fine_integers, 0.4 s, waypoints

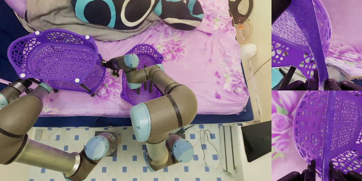R 522 261 163, 22 69 -69, 0 71 71, 23. L 472 713 171, 83 -10 -54, -11 93 -34, 10. Camera 101 12 1056, 27 2 -96, 3 -100 -2
52212,26088,16306,1210,27057,11212,2253,47213,71320,17128,-3230,21367,-3092,974

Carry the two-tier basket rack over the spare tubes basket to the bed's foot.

53100,20478,26570,1423,27021,11175,1,48728,65894,27382,-3032,21412,-3148,12
